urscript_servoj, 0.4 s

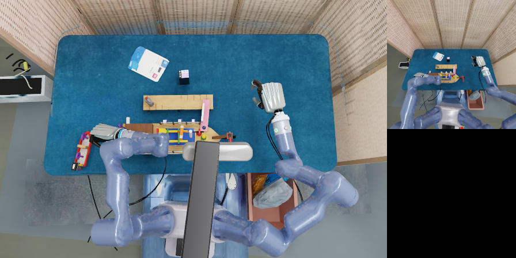R joints 56 -46 2 -115 -41 65 -13, 500 -201 330, 19 65 -74, 88 23 42, 28, tips -33 84 130, -32 134 132, -28 83 92, -42 84 79, -72 98 93. L joints -86 -97 -7 -74 -70 107 65, 307 399 146, -37 19 -91, 44 90 1, 0, tips 14 91 118, 11 114 118, 15 85 84, 29 85 71, 58 99 87. Camera 167 9 1422, 17 1 -99, 6 -100 0
servoj([0.9795, -0.8006, 0.0386, -2.0003, -0.7123, 1.1403, -0.2252]) # right
rq_move(177) # right
set_thumb([-0.033, 0.084, 0.130]) # right
set_index([-0.032, 0.134, 0.132]) # right
set_middle([-0.028, 0.083, 0.092]) # right
set_ring([-0.042, 0.084, 0.079]) # right
set_little([-0.072, 0.098, 0.093]) # right
servoj([-1.5024, -1.6968, -0.1172, -1.2858, -1.2195, 1.8617, 1.1421]) # left
rq_move(255) # left
set_thumb([0.014, 0.091, 0.118]) # left
set_index([0.011, 0.114, 0.118]) # left
set_middle([0.015, 0.085, 0.084]) # left
set_ring([0.029, 0.085, 0.071]) # left
set_little([0.058, 0.099, 0.087]) # left

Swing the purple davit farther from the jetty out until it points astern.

rq_move(161) # right
set_thumb([-0.033, 0.085, 0.129]) # right
set_index([-0.032, 0.133, 0.132]) # right
set_little([-0.072, 0.097, 0.093]) # right
servoj([-1.5080, -1.6626, -0.1267, -1.3172, -1.2336, 1.8697, 1.1589]) # left
set_thumb([0.014, 0.090, 0.118]) # left
